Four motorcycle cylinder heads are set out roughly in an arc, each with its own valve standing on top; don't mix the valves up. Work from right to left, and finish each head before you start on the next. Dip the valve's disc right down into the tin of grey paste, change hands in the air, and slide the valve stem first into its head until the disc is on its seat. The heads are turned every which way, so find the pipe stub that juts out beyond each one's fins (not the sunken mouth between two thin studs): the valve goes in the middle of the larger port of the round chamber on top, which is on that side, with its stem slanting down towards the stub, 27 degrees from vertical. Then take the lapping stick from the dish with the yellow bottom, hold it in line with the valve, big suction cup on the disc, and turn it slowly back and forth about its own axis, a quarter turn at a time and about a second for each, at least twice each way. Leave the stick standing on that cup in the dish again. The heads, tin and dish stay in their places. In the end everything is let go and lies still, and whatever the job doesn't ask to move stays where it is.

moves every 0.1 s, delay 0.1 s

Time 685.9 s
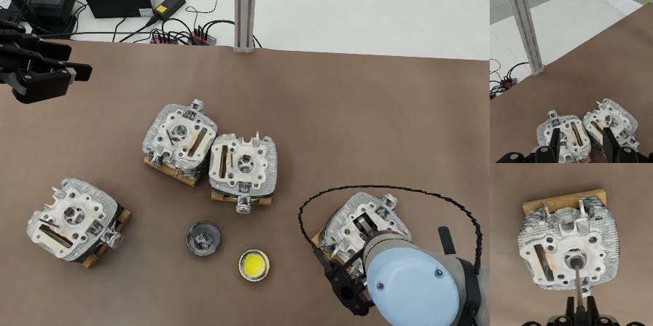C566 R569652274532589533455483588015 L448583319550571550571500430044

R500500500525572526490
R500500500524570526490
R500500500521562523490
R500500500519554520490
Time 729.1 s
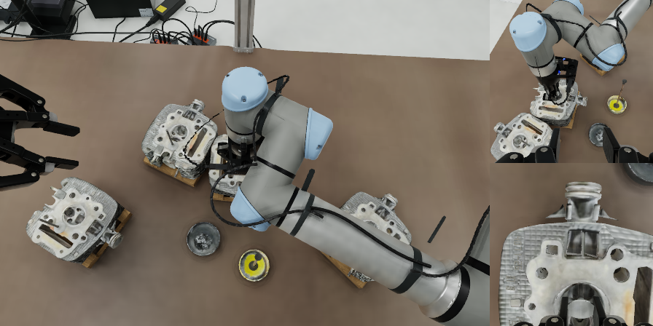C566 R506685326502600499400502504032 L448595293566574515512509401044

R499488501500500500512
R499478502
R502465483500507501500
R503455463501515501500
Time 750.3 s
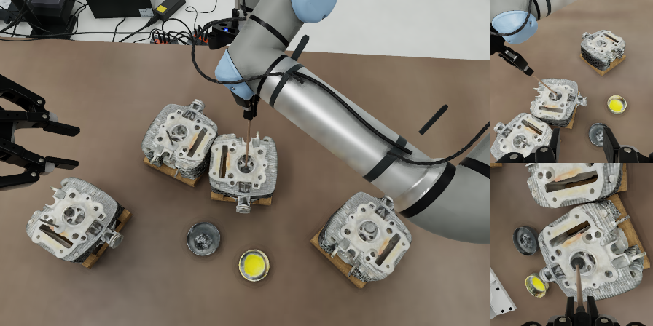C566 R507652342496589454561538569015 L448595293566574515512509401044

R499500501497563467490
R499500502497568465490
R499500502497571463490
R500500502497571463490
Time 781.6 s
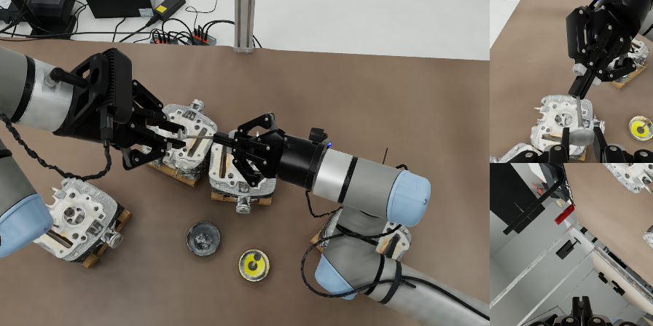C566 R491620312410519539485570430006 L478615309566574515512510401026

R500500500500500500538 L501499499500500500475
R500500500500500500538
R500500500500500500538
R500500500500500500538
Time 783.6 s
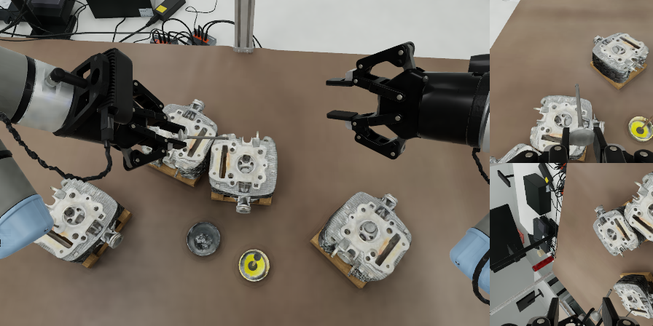C566 R536589313433558547518573434043 L478615308566574515512510401026

R540477503511489468500
R527484501522475465500
R516491500532462464500
R508495500538452463500
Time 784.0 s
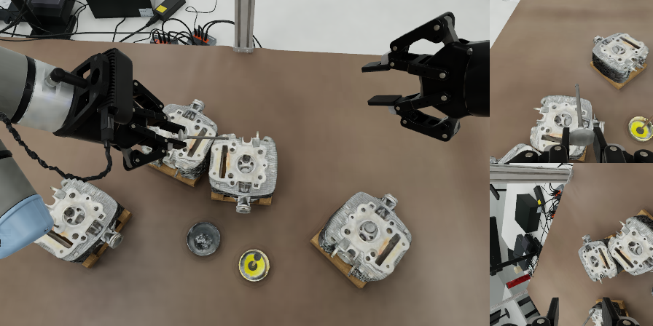C566 R545584314446570547544571445043 L478615308566574515512510401026

R504497500541447463500
R502498501542445462500
R502499501542444462500
R501500501543444462500
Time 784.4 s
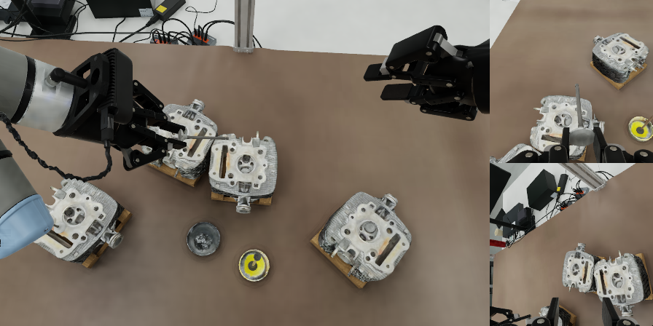C566 R545583313447571547579561497043 L478615308566574515512510401026

R502500501543443462500
R501500501543443462500
R501500501538450466500
R501500501533457471500
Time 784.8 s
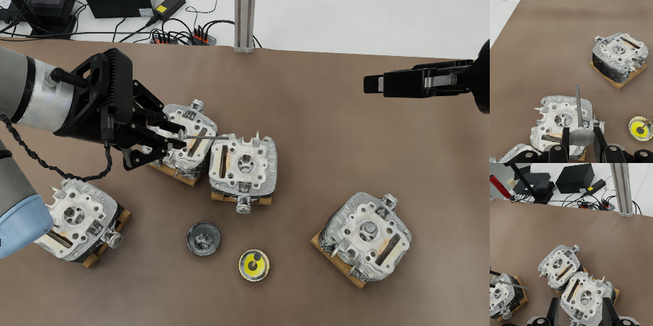C566 R545583313447571547581526553043 L478615308566574515512510401026

R501500502523470480500
R501500502514481487500
R501500502508490493500
R501500501504495497500
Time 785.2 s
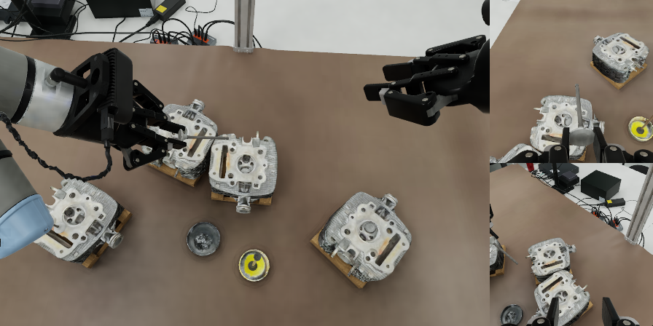C566 R545583313447571547569503573043 L478615308566574515512510401026

hold
hold
R502501501
R502501501
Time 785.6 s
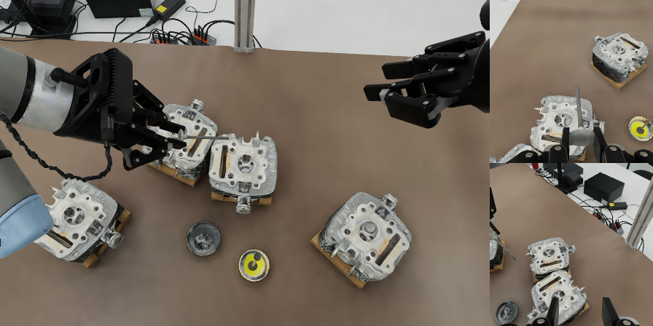C566 R545583313447570547566500575043 L478615308566574515512510401026

hold
hold
hold
hold
hold
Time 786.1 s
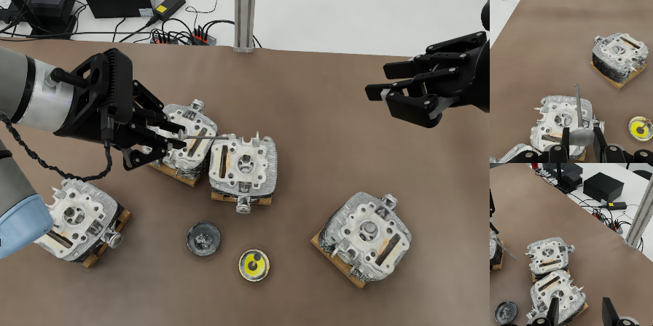C566 R546583314447570547566500575043 L478615308566574515512510401026

L499505504498498501490
L496517513494493505490
L492535525487484510490
L486553538480475516490
L478569547473465522490
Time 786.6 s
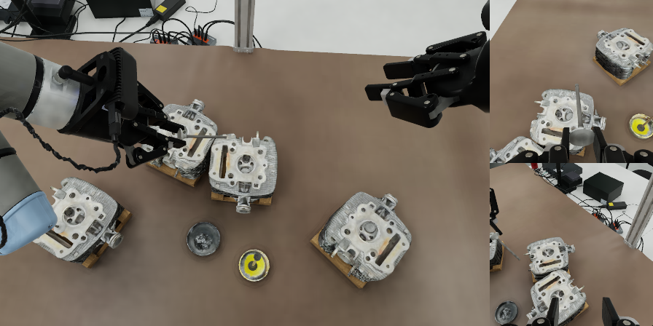C566 R546583314447570547566500575043 L476620312560578515519504402026

L469580553469456527490
L461584552467450531490
L454581547467446533490
L450572539469446533490
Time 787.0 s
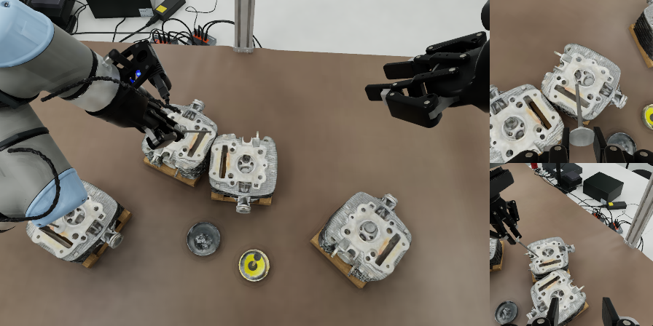C566 R546583314447570547567500575043 L469640325536593510554488417026

L451560530473449531490
L456545521479456527490
L466531513484467521490
L478518507490479514490
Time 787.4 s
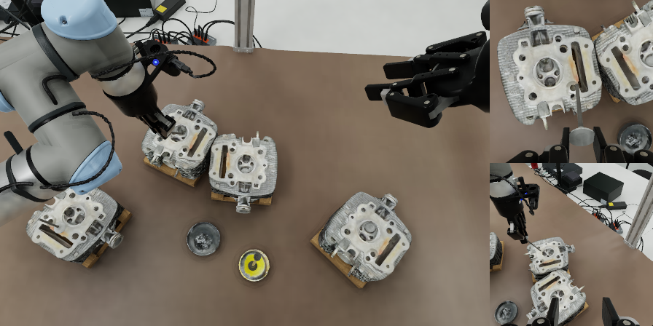C566 R546583314447570547566500575043 L457655332509600498585491448026

L488509504495488508490
L494504502497494504490
L498501501499497502490
hold
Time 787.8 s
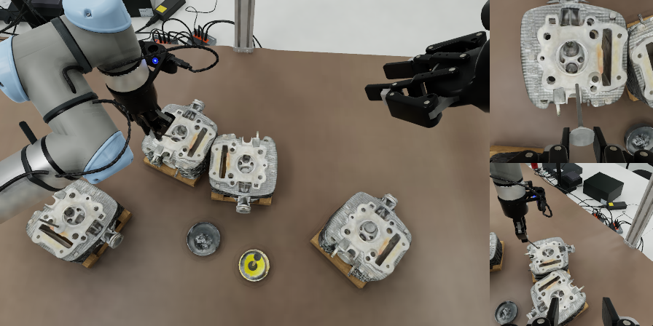C566 R546583314447570547566500575043 L454657333503600494590495457026

hold
hold
hold
hold
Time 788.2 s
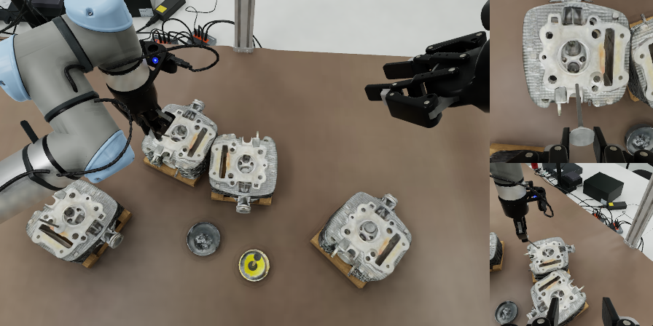C566 R546583314447570547566500575043 L454657333502600494591495458026

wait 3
L503509507501500500490
L510527523503499500490
L517546537505499500490
L519551539505499500490
L515542530504499500490
L510529519
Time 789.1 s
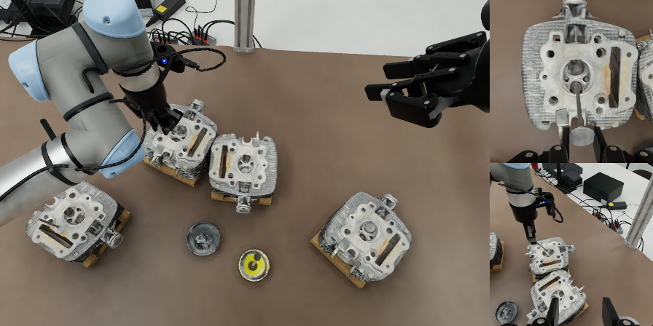C566 R546583314447570547566500575043 L458666341502600498591497459026

L506517509
L504509504
L503505501
L502502499
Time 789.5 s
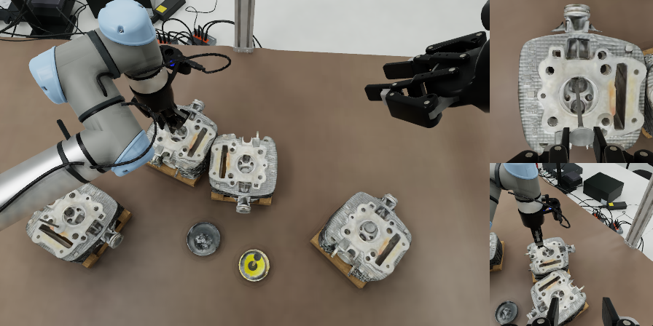C566 R546583314447570547566500575043 L459670344502600499591498459026

hold
hold
hold
hold
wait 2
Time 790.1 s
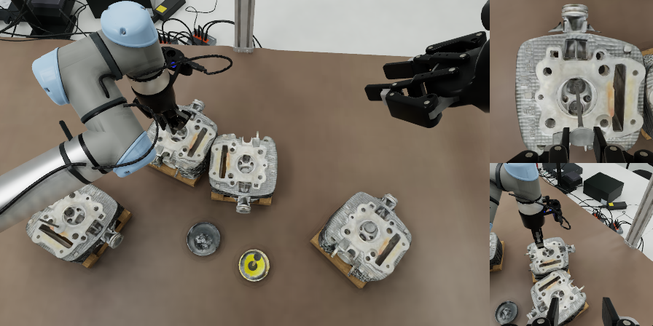C566 R546583314447570547566500575043 L460671344502600499591498459026

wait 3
L498501501
L498501501
L498501501
L499501502
L500502502
L500503503
L501503502
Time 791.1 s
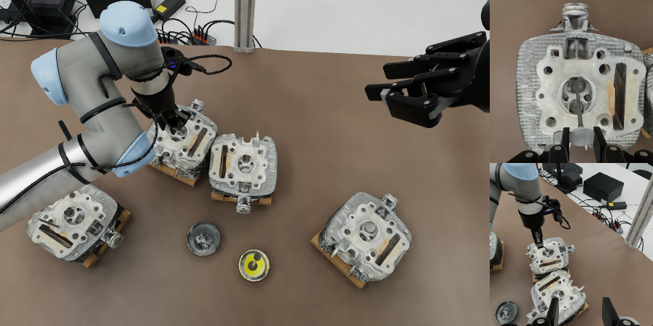C566 R546583314447570547566500575043 L459671344502600499591498459026

L501504502
L502504502
L503504503
L503505503
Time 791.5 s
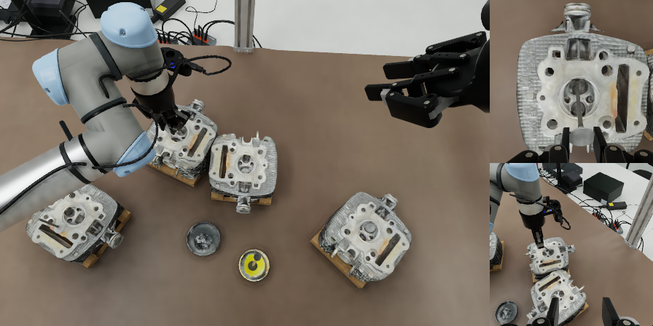C566 R546583314447570547566500575043 L459672344502600499591498459026

L504505503
L505505503
L505506503
L505507503
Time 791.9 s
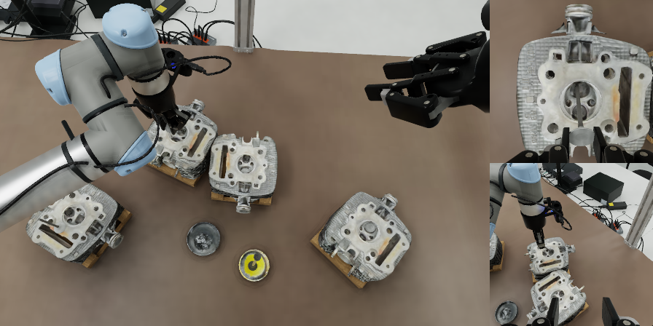C566 R546583314447570547566500575043 L459673345502600499591497459026

L504509503
L504510503
L505509503
L505509503
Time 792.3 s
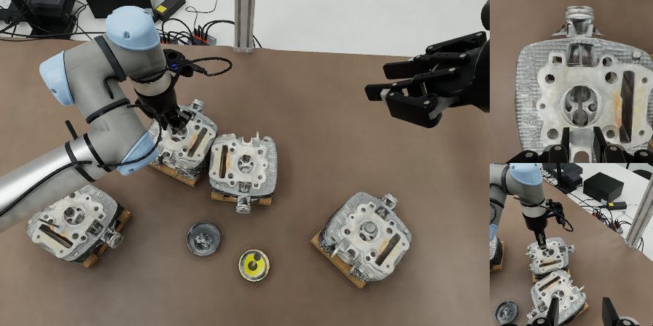C566 R546583314447570547566500575043 L459676346502600499591498459026

L506510504
L506510504
L506511504
L506511504
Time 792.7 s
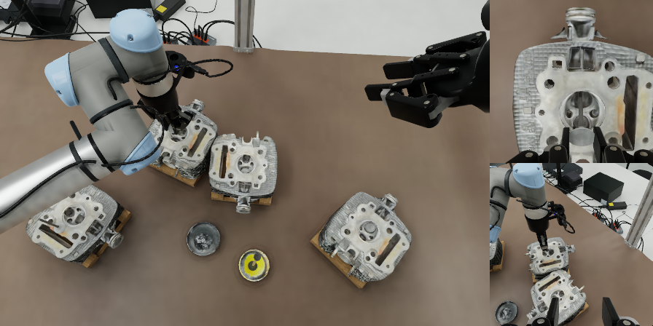C566 R546583314447570547566500575043 L460678347502600499591498459026

L506509503
L505508503
L505507503
L505507502
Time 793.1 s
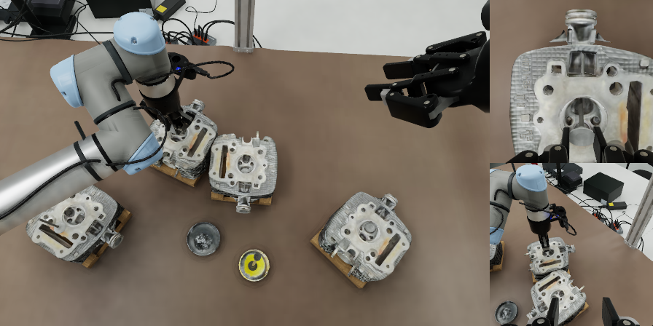C566 R546583314447570547566500575043 L460680348502600499591498459026

L505506502
L505506501
L505505501
L505505501
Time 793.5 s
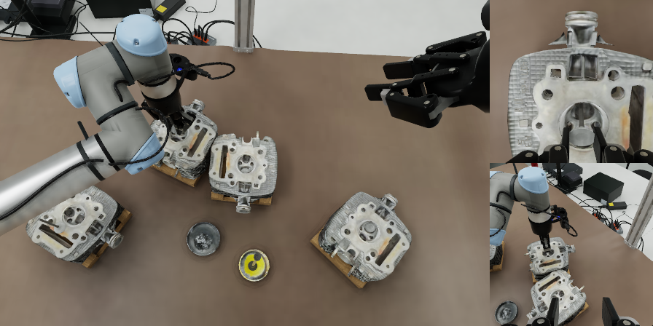C566 R546583314447570547566500575043 L461682349502600499591498459026

L505505501
L504504501
L504503501
L504503501
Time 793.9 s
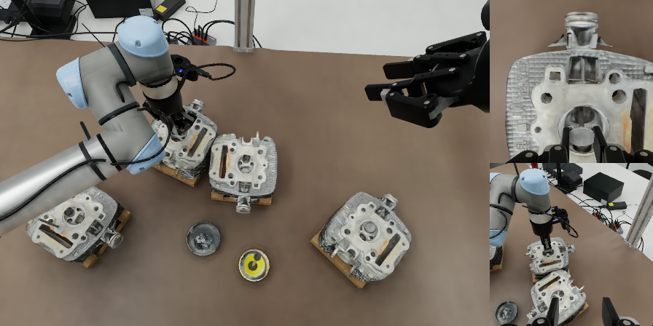C566 R546583314447570547566500575043 L461683350502600499591498459026

L504503501
L504503501
L504503501
L504502500
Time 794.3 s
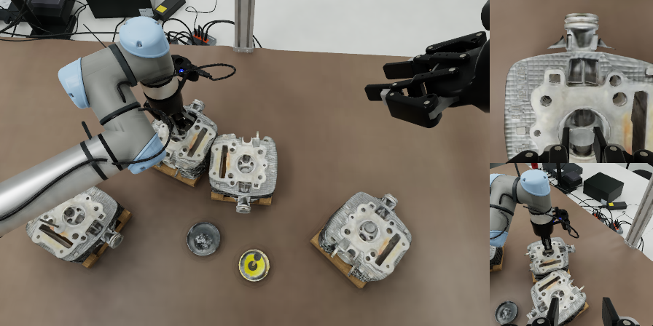C566 R546583314447570547566500575043 L461684350502600499591498459026

L504502500
L504503500
L504503500
L504503500
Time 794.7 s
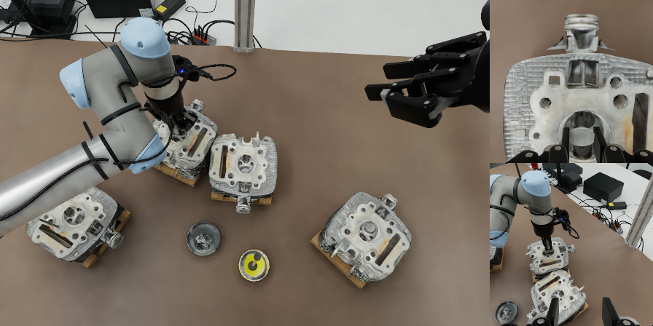C566 R546583314447570547566500575043 L461685350502600499591498459026

L504503500
L504503500
L503502500
L503501500
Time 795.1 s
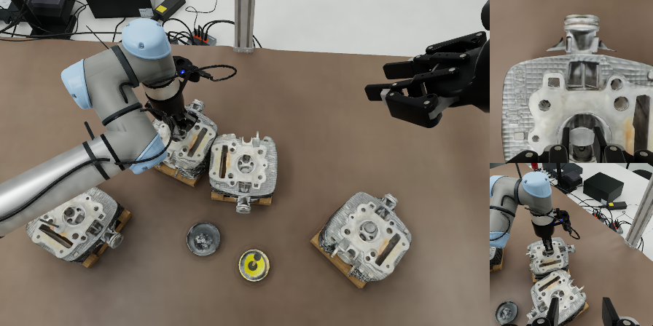C566 R546583314447570547566500575043 L461686351502600499591498459026

L503501500
L503500499
L503500499
L503500499
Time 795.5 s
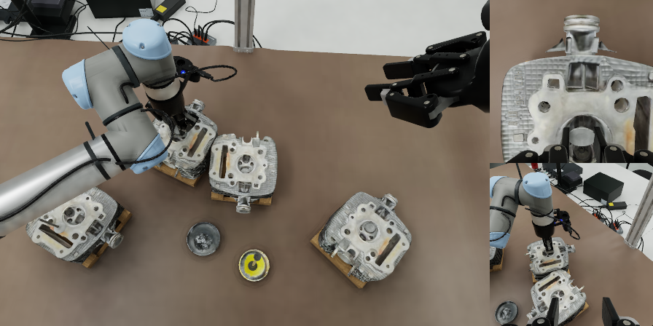C566 R546583314447570547566500575043 L462686351502600499591498459026

L502499499
hold
hold
hold
L501499499500501499518
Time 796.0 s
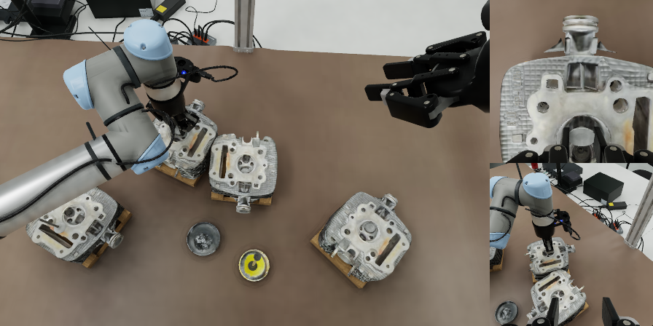C566 R546583314447570547566500575043 L462686351502600499591498459026

L501499499500501499518
L501499500500501499518
L501500500500500499518
L499491501500500500513
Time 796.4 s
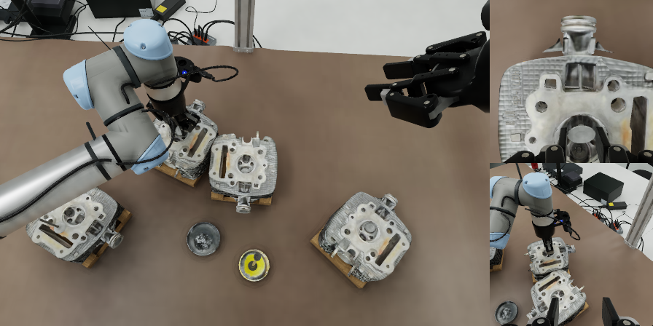C566 R546583314447570547566500575043 L463685350503600499591497458044

L498481501
L507470485500507501500
L515461471501514501500
L524456457501521501500
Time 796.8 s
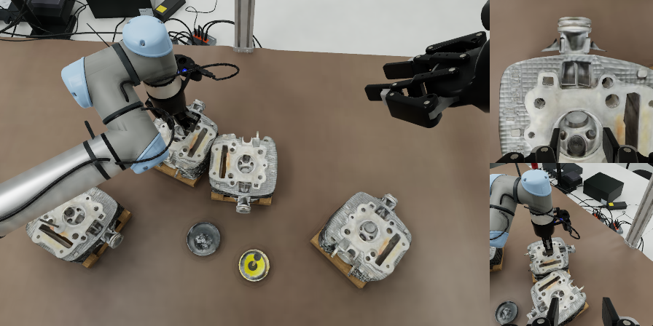C566 R546583314447570547566500575043 L463682349503600499590497457044

L530455446501526501500
L532456441501529501500
L533455438500530501500
L534455437500531501500
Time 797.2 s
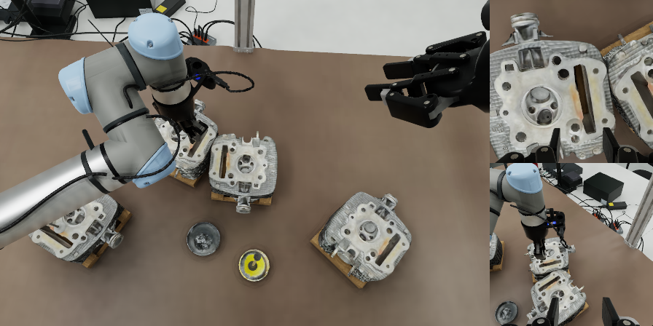C566 R546583314447570547566500575043 L471671338502600499580498440044

L535454437500531501500
L527464452501523501500
L518475468501516501500
L510485482501509500500
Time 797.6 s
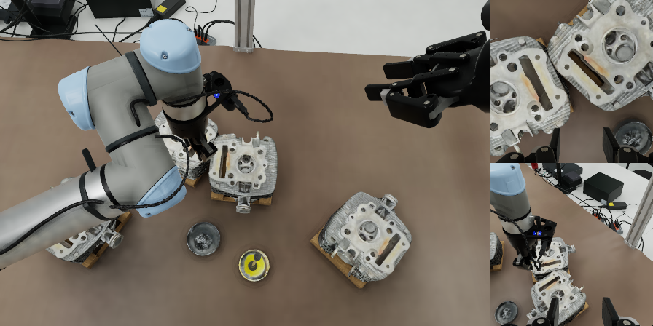C566 R546583314447570547566500575043 L479660322501600499562498421044

L505493491500504500500
L502496496
L501498499
hold
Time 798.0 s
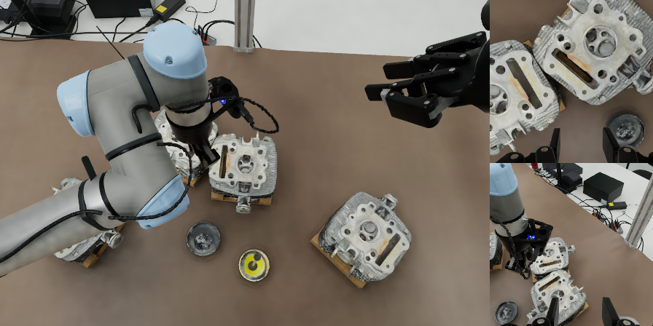C566 R546583314447570547566500575043 L480658320501600499559499419044

hold
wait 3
L510502486500504501500
L538503448501514501500
L570500398501527502500
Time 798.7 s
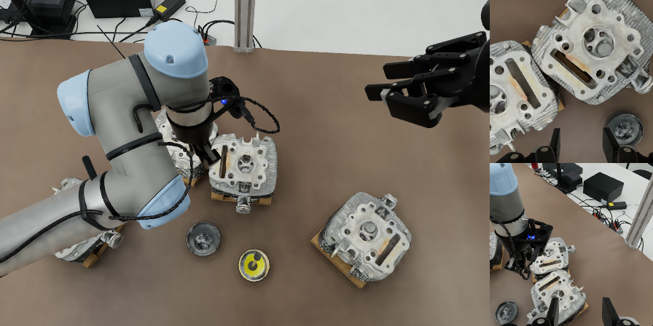C566 R546583314447570547566500575043 L482658318501600499557499418044

L566499404501525501500
L579492372501533501500
L558491401500525500500
L560485387500528500500
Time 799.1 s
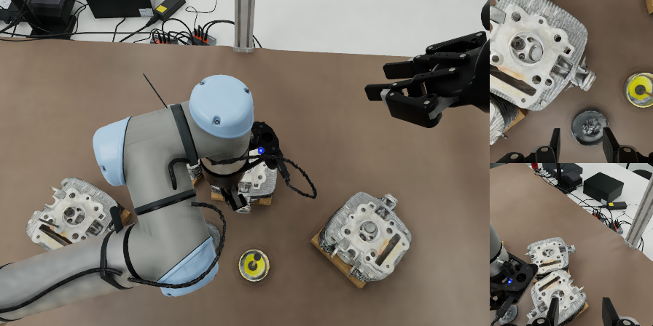C566 R546583314447570547566500575043 L499658292499600499537500407044

L550484401500524499500
L537487424500518499500
L524490450500512499500
L513494472500507500500
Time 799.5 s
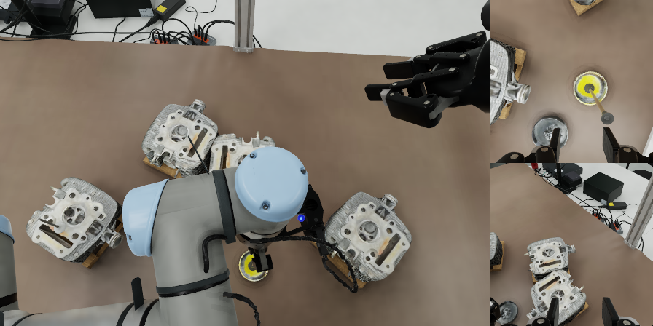C566 R546583314447570547566500575043 L509655273500600499521499402044

L506497486501504500500
L503498493
L501499496
L500499498
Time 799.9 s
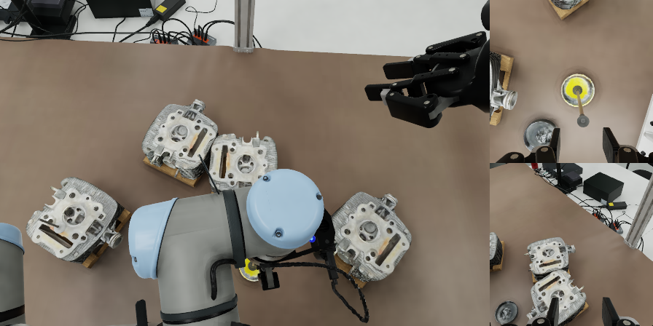C566 R546583314447570547566500575043 L511654268500600500516500401044

hold
hold
hold
hold
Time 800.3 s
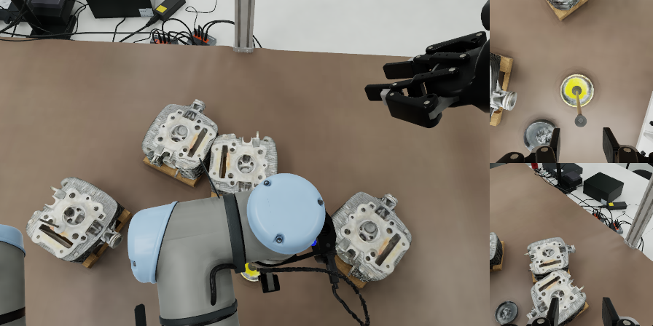C566 R546583314447570547566500575043 L512654267500600500516500401044

hold
L500517501
L499547499
L498563498
L497557497
L497542497
L498525498
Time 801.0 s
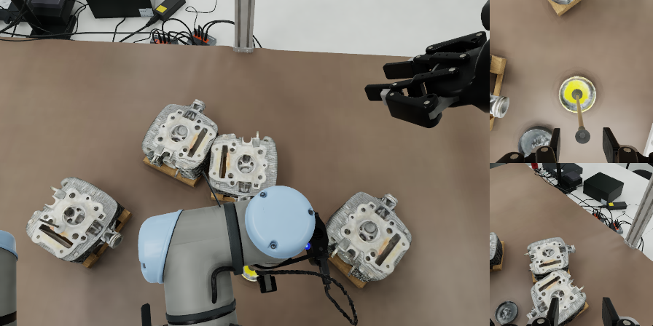C566 R546583314447570547566500575043 L511665267500600500516500401044

L498514499
L499508499
L499504499
hold
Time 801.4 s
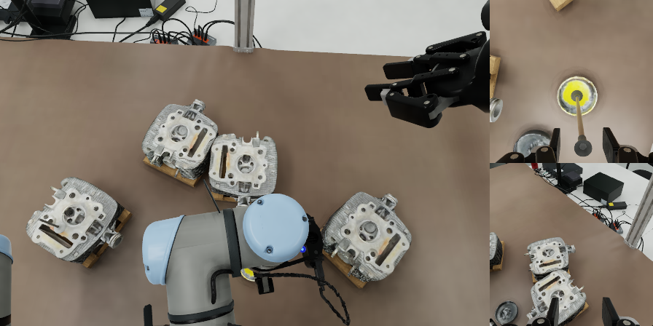C566 R546583314447570547566500575043 L511670267500600500516500401044

hold
hold
L500498500
L500498501
L501498501500500500460
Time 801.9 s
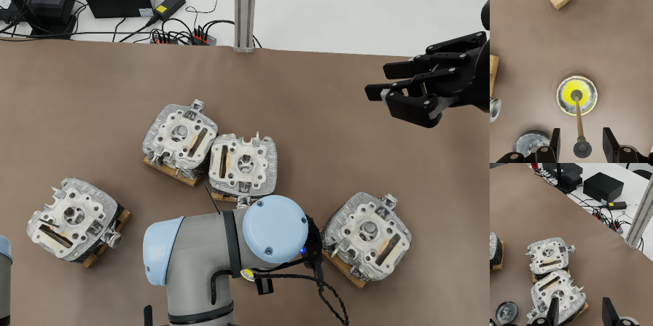C566 R546583314447570547566500575043 L511670267500600500516500401044

L501497501500500500460
L501498501500500499460
L502498501
L501498501500500499470
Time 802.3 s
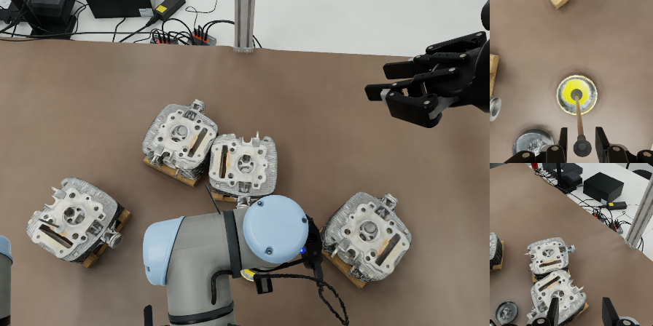C566 R546583314447570547566500575043 L511670267499600500516500401015

L501499500500500500485
L500495500500500500486
L500491500500500500486
L500478500
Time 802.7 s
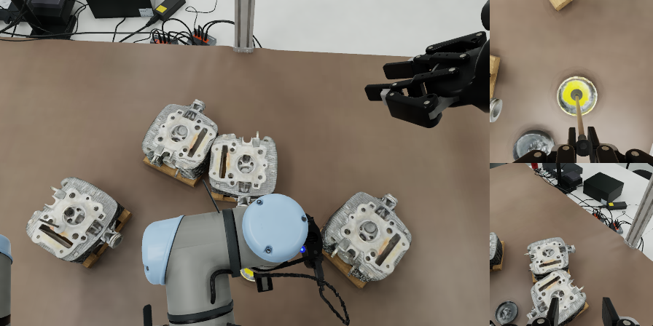C566 R546583314447570547566500575043 L511669267500600500516500401015

L500468500
L488455513506501498490
L477445526512502496490
L466438538518503493490
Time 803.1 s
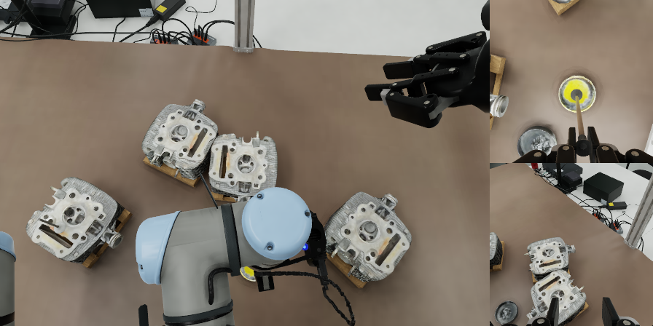C566 R546583314447570547566500575043 L511662268501600501516501401015

L458434546522503492490
L465450537518503494490
L463449539519503493490
L462448541520503493490
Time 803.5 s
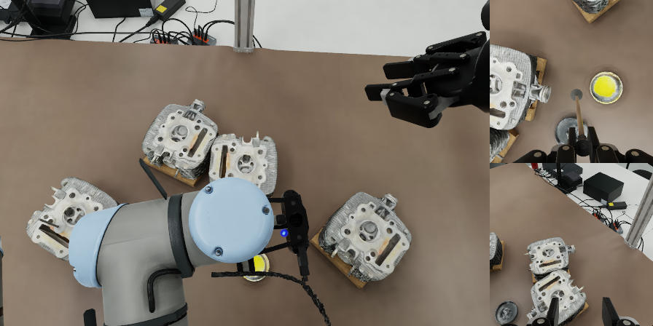C566 R546583314447570547566500575043 L502646278508598518514517402015

L458442546522503492490
L455437550524503492490
L464450539519503494490
L474466527514502496490
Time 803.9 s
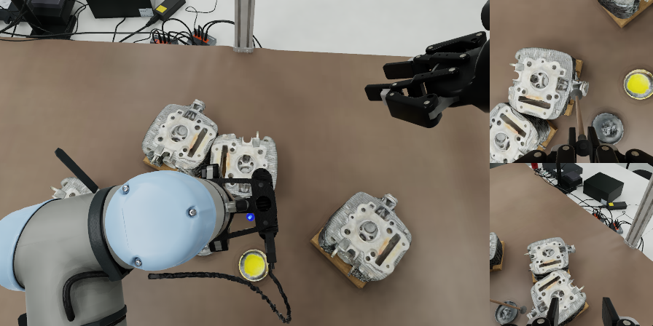C566 R546583314447570547566500575043 L493632289516592535513534407015

L484481515508501498490
L491492507504500499490
L495497504
L497500502
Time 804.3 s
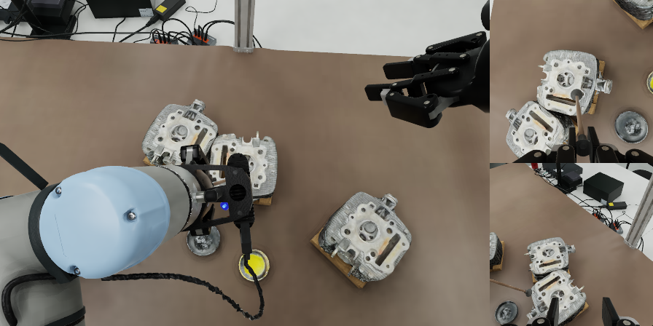C566 R546583314447570547566500575043 L489627293518589541513539409015

L498501501
hold
hold
hold
